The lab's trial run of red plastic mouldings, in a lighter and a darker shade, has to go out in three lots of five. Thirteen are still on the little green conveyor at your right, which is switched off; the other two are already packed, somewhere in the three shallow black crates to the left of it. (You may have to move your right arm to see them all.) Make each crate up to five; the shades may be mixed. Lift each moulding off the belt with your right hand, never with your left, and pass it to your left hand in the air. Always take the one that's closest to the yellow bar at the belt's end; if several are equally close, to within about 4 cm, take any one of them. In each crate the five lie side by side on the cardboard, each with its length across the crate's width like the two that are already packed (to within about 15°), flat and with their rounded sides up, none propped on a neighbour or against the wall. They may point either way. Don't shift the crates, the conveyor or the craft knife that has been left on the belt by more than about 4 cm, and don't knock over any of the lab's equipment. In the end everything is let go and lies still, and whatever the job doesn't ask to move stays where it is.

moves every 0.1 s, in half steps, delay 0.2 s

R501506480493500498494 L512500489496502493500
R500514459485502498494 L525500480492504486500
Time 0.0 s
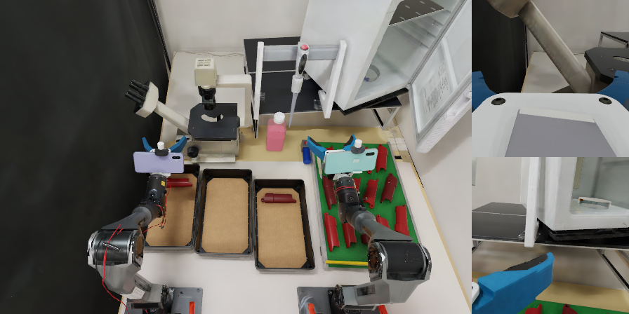C556 R579702406501500600600494499128 L432705412498504600600496502129

R500520435476502495488 L540498466488506475494
R499524422472502493489 L553490457486506470494
R499522431476500495493 L548490461487506471494
R497526429475500496488 L548492458486506470491
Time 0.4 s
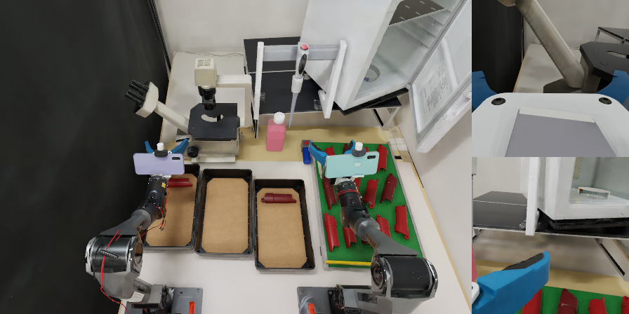C556 R579705399502509600600492499117 L435707409500510600599489501125

R497526423473500497490 L551494455484506465492
R497522432478500496495 L547492459486504470500
R497526429476498498490 L551492458484504468494
R497528423476498498494 L554492453483504467494
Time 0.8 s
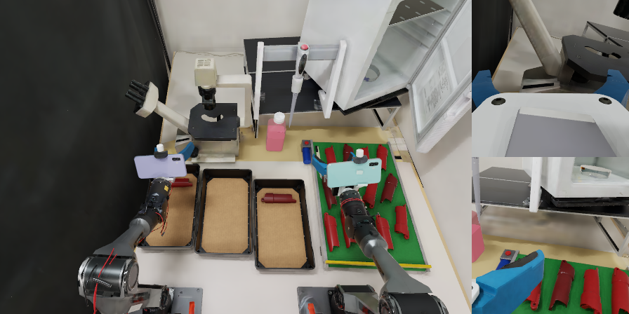C556 R579708387503523597599489500103 L443707402506518598596473499115

R497524435480498499495 L547492459486504470500
R497526432477498499489 L550492457483504467494
R500526426476498498494 L557490453480504464494
R502520441482498498495 L548488461486504473500
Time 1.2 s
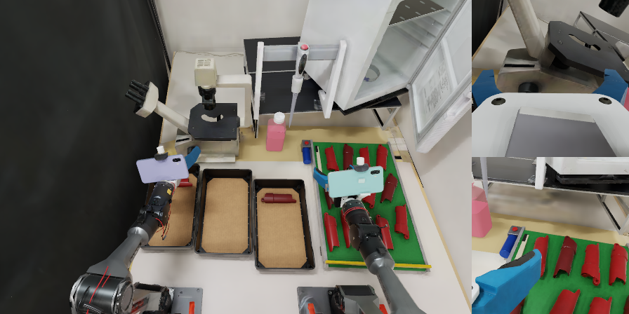C556 R578712375502535594599489502093 L450708396511526596591459501109

R503520438479498498490 L553484460484504471494
R503518432477498499494 L558482454480502464494
R500520421474498502489 L570482446473502459491
R499520419473498503491 L573484441469502458494
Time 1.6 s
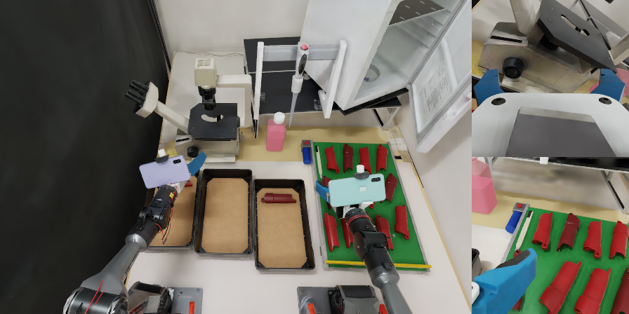C556 R578716364501546589599488505081 L458709388517535592584446505101

R496520422474498505488 L575486439466502460491
R496518425474498505493 L575486439465502462494
R494516429476500506491 L573490444463500466492
R493514433476500506494 L569494448462500470494
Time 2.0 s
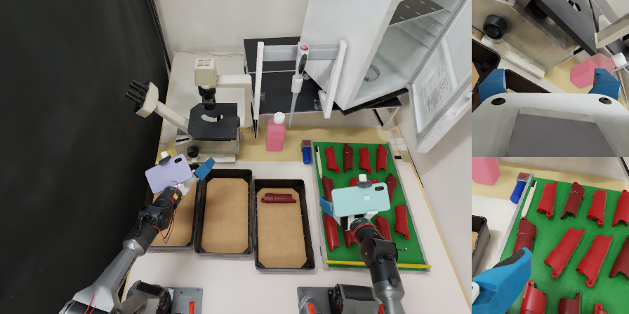C556 R579721351500559581599491507067 L469709379526546585571432515090

R494512440477502508492 L566498453460500474492
R495510445478502509494 L566504456459500476494
R495508450481502509493 L568512456454498477492
R493508454483502511495 L570516455450496478494
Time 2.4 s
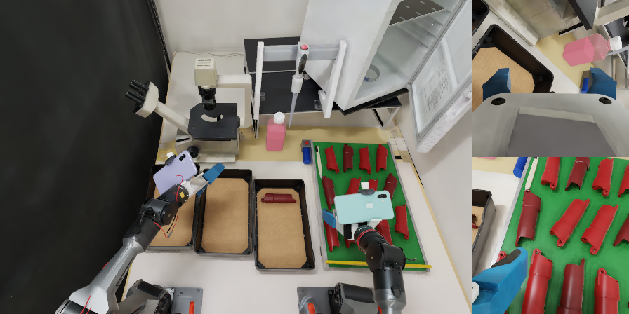C556 R578723341499569572600495506057 L479709371534559574561427530080

R492506461484502509494 L570514455450494481492
R490502466487502509500 L568514453450494484495
R493502471488502508495 L568514453450494487493
R493502474491504508500 L570514452448494488494
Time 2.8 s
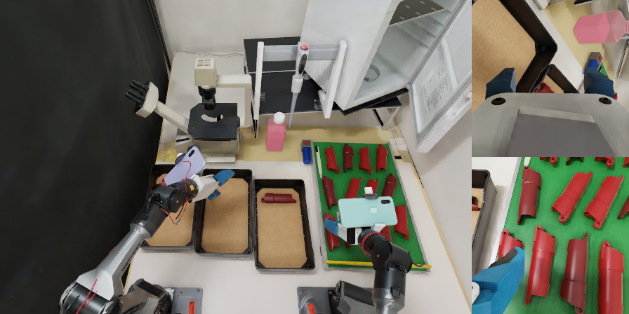C556 R578725333497576565600500503049 L489713365538572558554432549070

R492500480493502507500 L566512453451494491492
R492500486494502505500 L558510457456494494494
R493496490 L550506462463494496500
R495496494 L535502473475496496500
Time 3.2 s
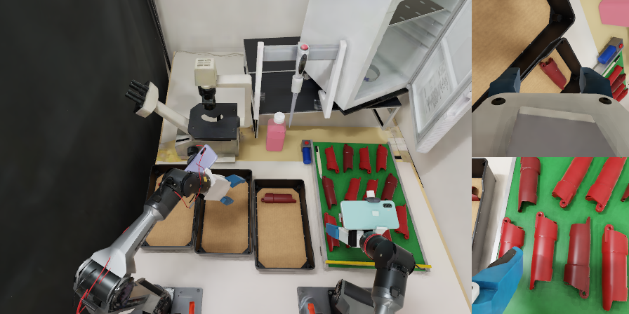C556 R578727329496580560600504501046 L498716359540583539549445567061

R495496494498500504500 L529500476480498496495
R494494497 L529498476482498498495
R493494498 L529498476482498498500
R493494498 L528498477482498498500
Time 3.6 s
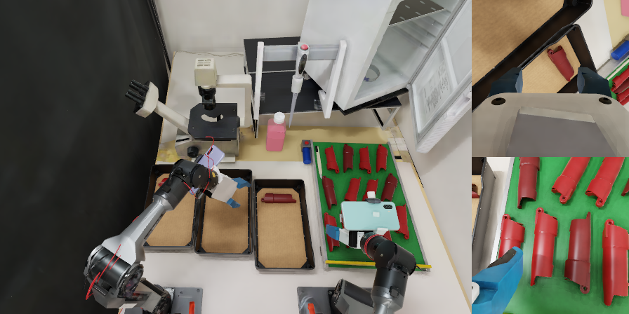C556 R578727328496580559600505500046 L503717356539587529548454575056

R494496497 L526500478483498496500
R494496497 L526498478483498496500
R496498498499500501500 L528498477483498496500
L523496481487498498500
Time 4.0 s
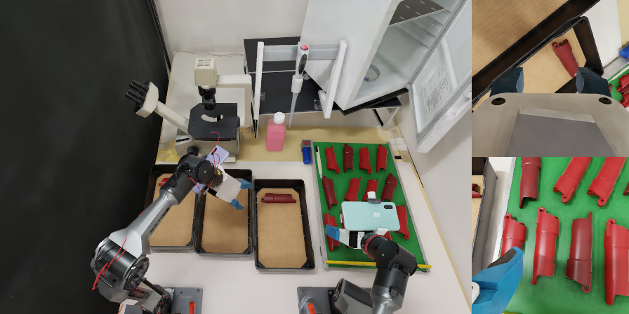C556 R578727328495581559600506500046 L505718354538590522547460579055

L518494484492500497500
L513494488494500497500
L512494489
L512494489
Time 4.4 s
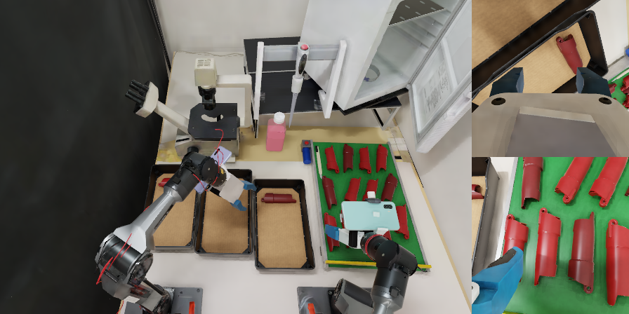C556 R577726328494580559600507500046 L507719352538591518546464581055

L512494489
L510494491
L506496495
L503498497
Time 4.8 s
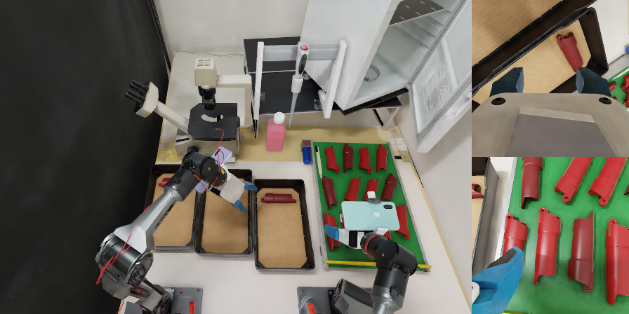C556 R577726328495581559600506500046 L508718352539590517546465581055

hold
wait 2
R501530499
R503560497
R503560497
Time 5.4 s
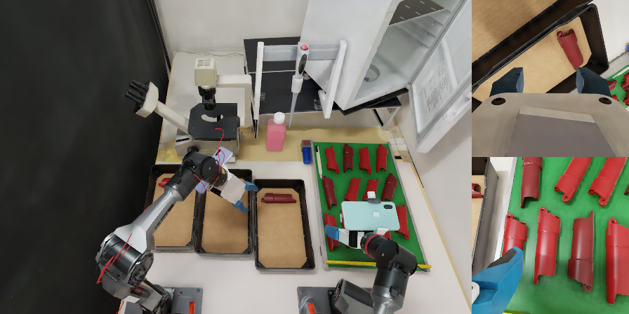C556 R577727328495581559600506500046 L508718351539590517546465582055

R503554500
R503548503
R501542504506502500500
R500536503
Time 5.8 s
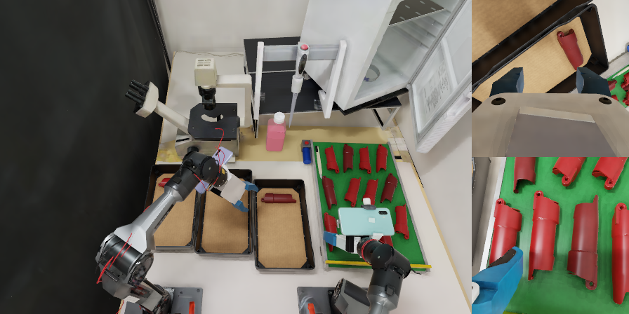C556 R577737326494582556600507500046 L508718351539590517546465582055

R501520504
R503512506
R503506506
R500504503
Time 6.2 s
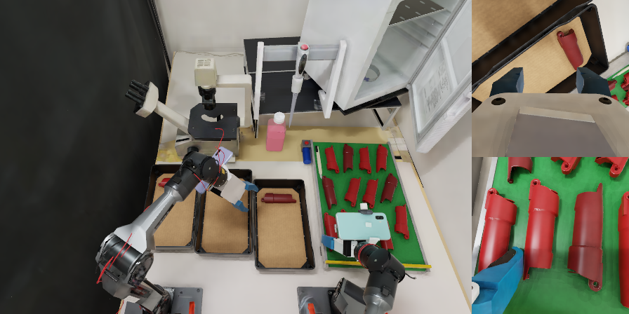C556 R577742325494582557600507500046 L508718351539590517546465582055

R499506501503502500494
R499504501501502501494
R499504501501502501488
R497504500501502501488
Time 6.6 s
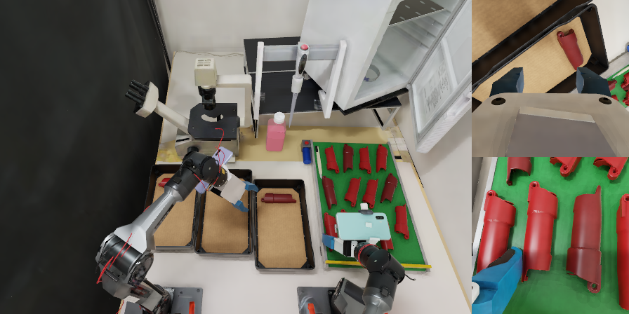C556 R578742326495581558600507500042 L508718351539590517546465582055

R497504500501502501488
R496504498499500501488
R497504497499500501494
R499504499499500501494
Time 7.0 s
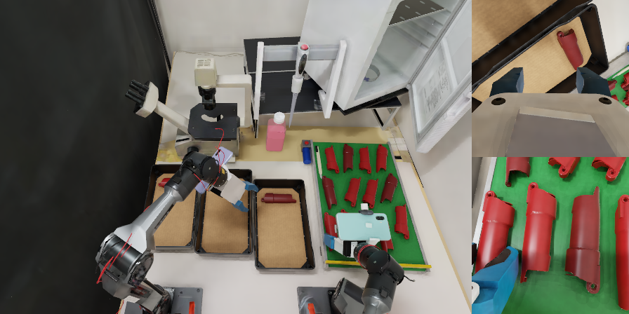C556 R578742326495581559600506500032 L508718351539590517546465582055

R499486501499500501494
R497466506499500501504
R495442513500496500500
R495422518502492496500
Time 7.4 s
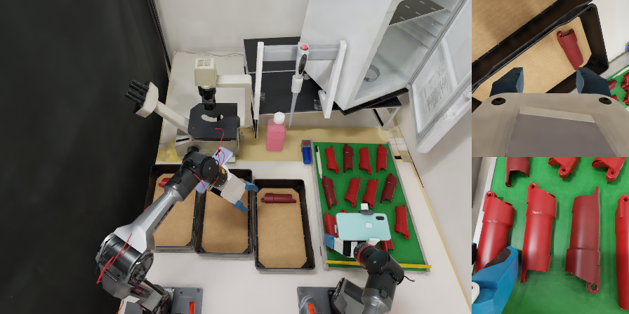C556 R578742326495581559600507499032 L508718351539590517546465582055

R485430519505480490500
R474444516505470487500
R466462513505462485500
R460468513508456482500
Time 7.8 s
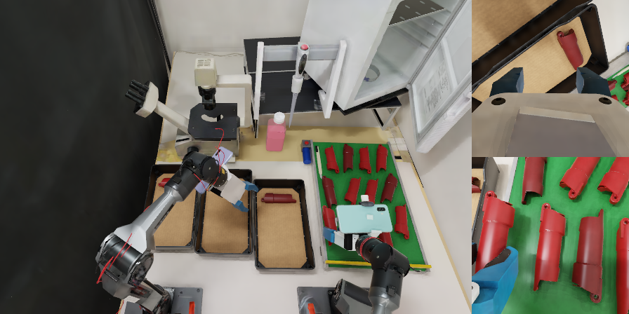C556 R575732329491580560600506506032 L508718351539590517546465582055

R457470515508456482500
R458468522512456481500
R455464528513456482500
R453464532516456482500
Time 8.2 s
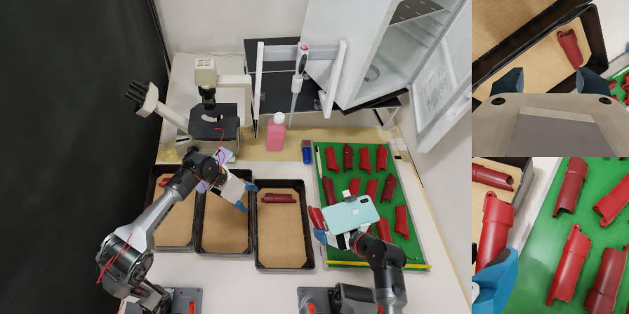C556 R566729329482580557595499531032 L508718351539590517546465582055

R446462533518456484500
R443462536518456484500
R436462537519456485500
R430462540519456485500
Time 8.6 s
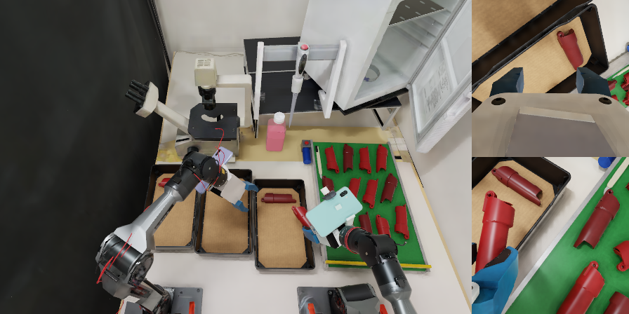C556 R557727331473580554583491554032 L508718351539590517546465582055

R428464539520458487500
R432466541519464488500
R442468537519472491500
R452470533517478492500
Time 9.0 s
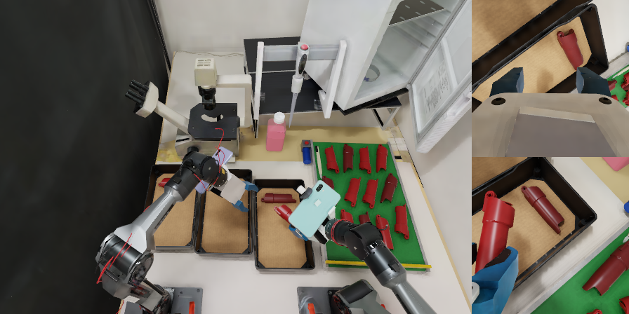C556 R545725334466579551566482573032 L508718351539590517546465582055

R458472531517482495500
R463472528516484496500
R468474527514486498500
R472472526514488498500
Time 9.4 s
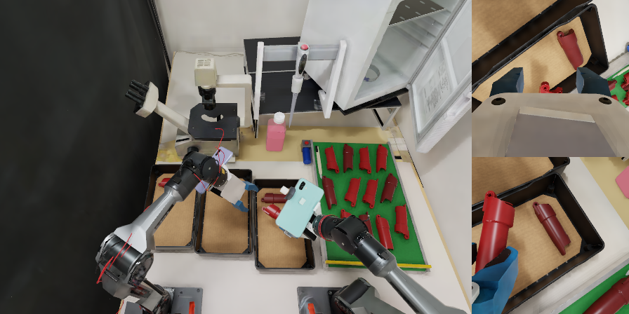C556 R538725336463579549555477580032 L508718351539590517546465582055

R475472526514490498500
R475472526513490499500
R475472526513492499500
R476472525513490499500
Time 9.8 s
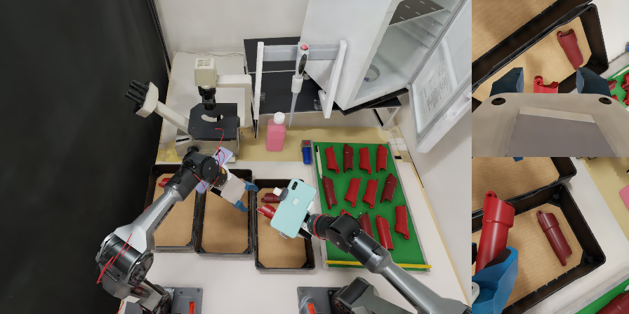C556 R534725337462579548550474582032 L508718351539590517546465582055

R479472522511492500500
R486472521511496500500
R488474519510496502500
R491474519510496502500
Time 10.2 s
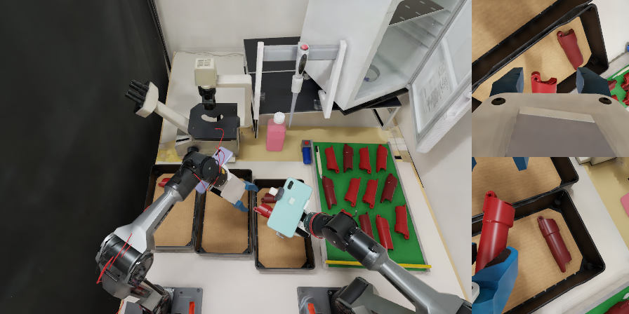C556 R532724338461578548548472583032 L508718351539590517546465582055

R492474521510498502500
R491474519508498500500
R492478515507498502500
R497488511
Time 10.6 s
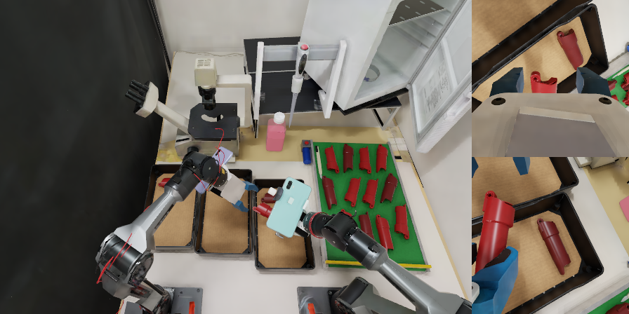C556 R532723339461578549547471583032 L508718351539590517546465582055

R501496504
hold
hold
hold
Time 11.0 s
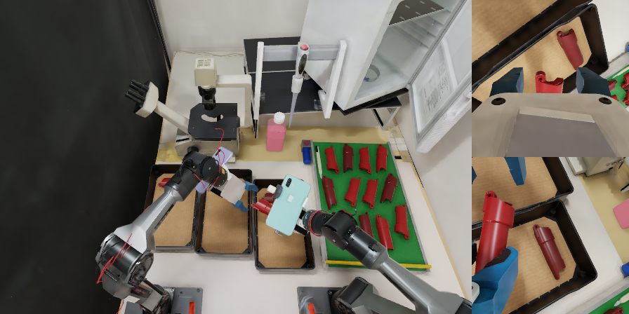C556 R531721341460576551546469583032 L508718351539590517546465582055

L523510492500502503500
L547518486501502507500
L556526487501502507500
L548526494
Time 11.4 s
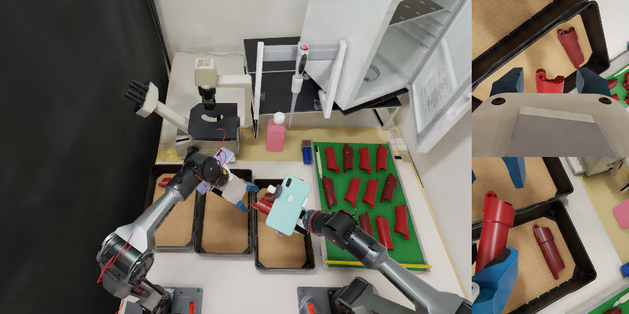C556 R531721341460576551546469583032 L511718350539591516547466582055

L535520503
L527514505506498500500
L517510509506498500500
L509506510
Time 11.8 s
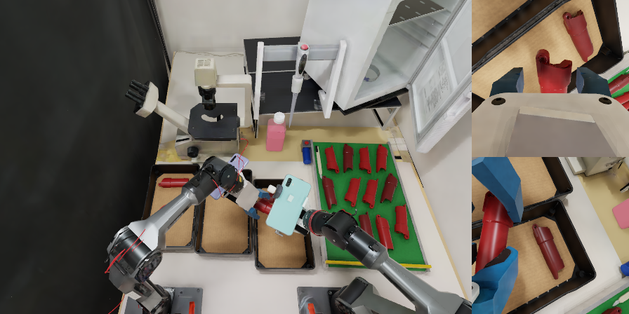C556 R531721341460576551546469583032 L518723346537592514549468581055

L502504511
L501504510
L500502511504498499494
L500502511504498499494
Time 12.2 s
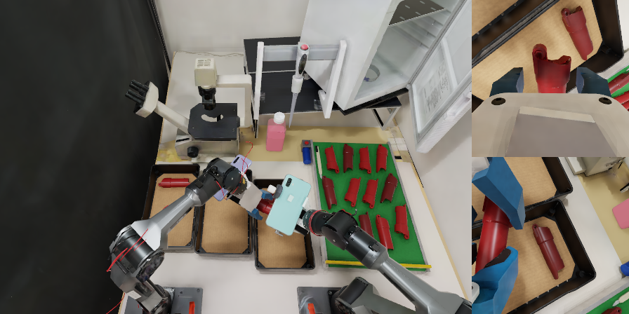C556 R531721341460576551546469583032 L520723346537592515549468581055

L498504510503498500488
L498502507503498500488
L496502504501500501488
L497502503500500500488
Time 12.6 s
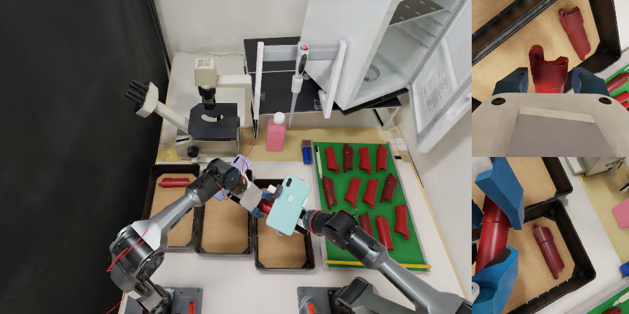C556 R531721341460576551546469583032 L521723347537592516548466581043

L499500501500500500488
L499500501500500500488
L499500501500500500494
L499500501500500500494
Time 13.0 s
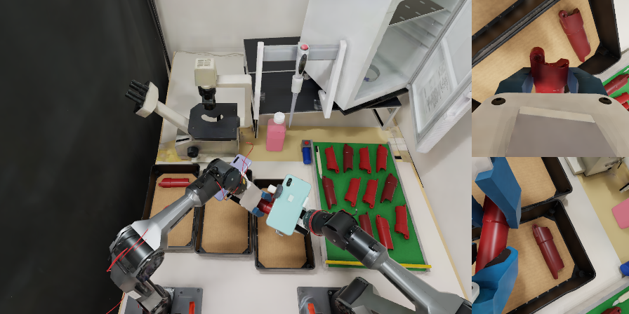C556 R531721341460576551546469583032 L520724347537592516548467581036

R499500499500500500514 L500500500500500500494
R499500499500500500514 L500500500500500500504
R499500499500500500509
hold
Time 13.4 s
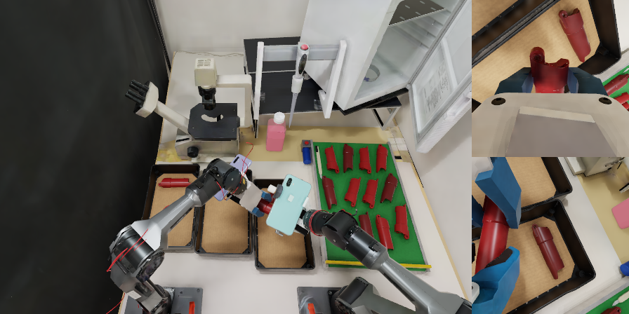C556 R531721341460576551546469583040 L520724347537592516548467581036

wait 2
R512494489
R525486480
R551484470499506499500 L504502502497496500500
R571486465497510500500 L507504505494492500500
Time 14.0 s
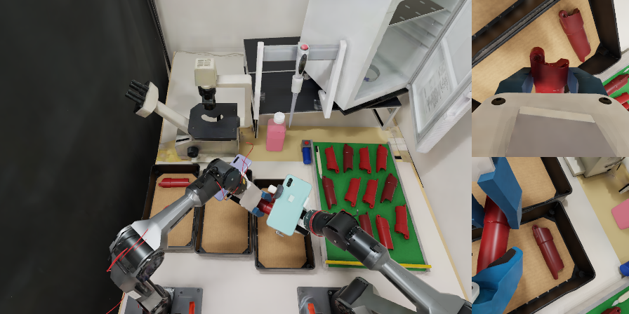C556 R531720340459575551547469583045 L520724347537592516548467581036

R556494473497510500500 L506502503494492500500
R562504478496516501500 L510504507490484498500
R571510486496524504500 L514506509485478498500
R566512489497524506500 L512506508485480498500
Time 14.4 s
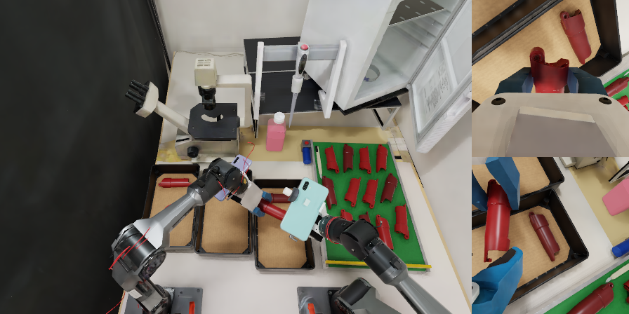C556 R540716336461575554551469580045 L521725348536592515545468583036

R568516489497528506500 L515510505482476498500
R575518490498534507500 L515512505479474498500
R558516492497528506500 L515506502482478498500
R558518492497530506500 L515508502482478498500
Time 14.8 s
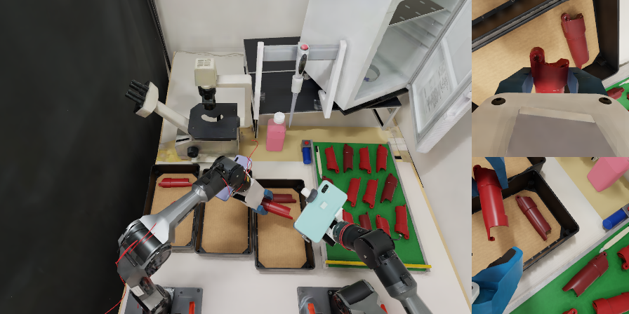C556 R552717335468573560565471571045 L523727350535593513535474590036

R563516494497534506500 L518510502480476499500
R574524492495542507500 L520512504479474498500
R575526490494544508500 L518514502477474499500
R573528490493544510500 L517514501480476499500
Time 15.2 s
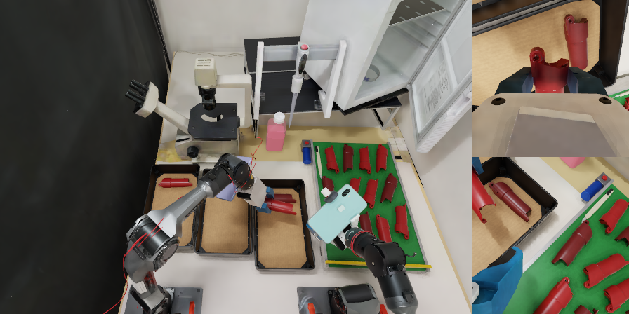C556 R563719334478572566579473555045 L525729352533594510524481595036

R568528491491544511500 L514512501483478499500
R564530493490542512500 L513508499483480499500
R563530494488542514500 L514506498486482499500
R540524493490526512500 L510502496489488500500
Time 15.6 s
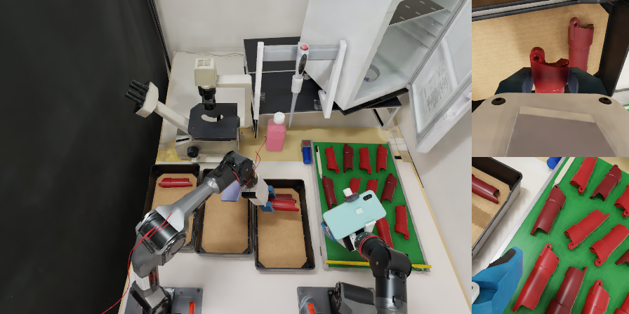C556 R576722333493573568592479533045 L527733353532595506511489599036

R533524494488524514500 L509500495490492498500
R530524494488522514500 L507498493493494498500
R531524496489522515500 L507498493493494498500
R521518497492516512500 L505498493493496498500
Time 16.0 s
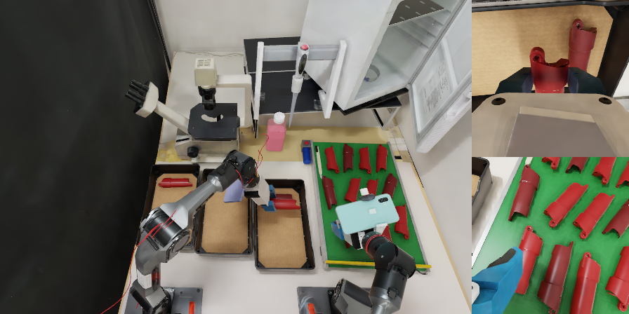C556 R584725332501576565597485516045 L529734354531595505505494600036

R516516496492512512496 L505496493493496498500
R513514496492510512500 L505494493
R514514498494510511500 L505494493
R513510499495510510500 L505494493
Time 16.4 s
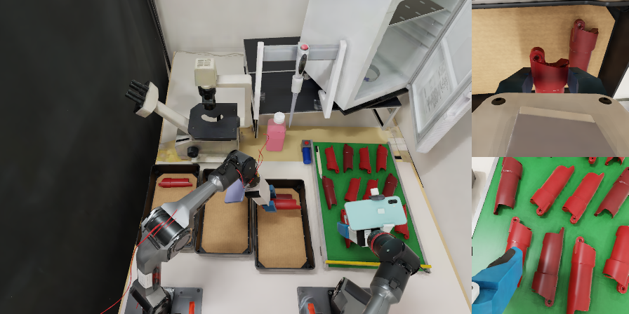C556 R589728332503578562599491506043 L529735354531595504503495600036

R511508500495510510500 L503496494
R511508500495510510500 L502498496
R513506502497510511500 L501500499
R508502503498506510500
